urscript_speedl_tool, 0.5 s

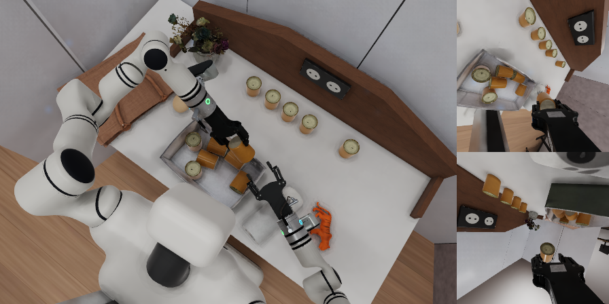R 78 913 202, -50 -6 86, -83 32 -46, 58. L 15 879 276, 52 77 -38, 83 -56 1, 48. Camera 1118, -1 96 27, 100 1 0

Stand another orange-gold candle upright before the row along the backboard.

speedl(in_tool([-0.003, 0.006, 0.018, 0.00, -0.01, -0.01]), a=5) # right
rq_move(10) # right
speedl(in_tool([0.000, 0.001, 0.000, 0.00, 0.00, 0.00]), a=5) # left
rq_move(103) # left
